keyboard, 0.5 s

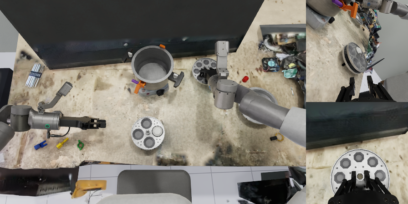R 221 792 428, 2 70 71, 100 0 -2, 17. L -178 741 190, 97 26 0, 22 -84 -50, 26. Camera 849, 0 94 34, 100 0 0

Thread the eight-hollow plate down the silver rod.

R> r4 x17 L> x1
